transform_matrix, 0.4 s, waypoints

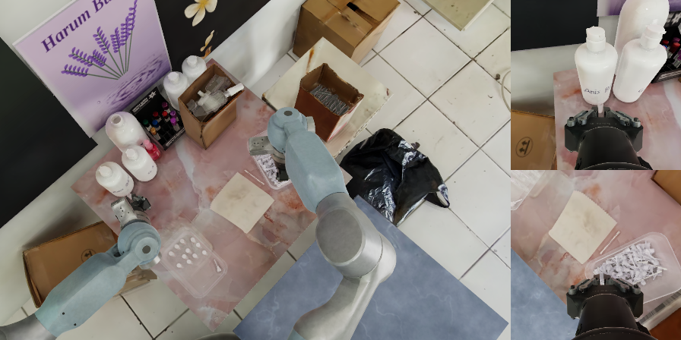R 478 -514 37, -10 4 -99, 92 -39 -11, 9. L 627 -101 16, 64 5 -77, 7 -100 0, 12. Camera 213 -298 1233, 26 -13 -96, -44 -90 0
right matrix: 0.389 0.915 -0.104 0.478 0.921 -0.386 0.041 -0.514 -0.003 -0.112 -0.994 0.037; gripper: 0.009
left matrix: 0.764 0.075 0.640 0.627 0.055 -0.997 0.050 -0.101 0.642 -0.003 -0.766 0.016; gripper: 0.012

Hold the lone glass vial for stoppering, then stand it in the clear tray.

right matrix: 0.385 0.922 -0.032 0.479 0.908 -0.373 0.193 -0.493 0.166 -0.103 -0.981 0.093; gripper: 0.000
left matrix: 0.737 -0.183 0.651 0.580 -0.094 -0.981 -0.169 -0.116 0.669 0.064 -0.740 0.088; gripper: 0.000
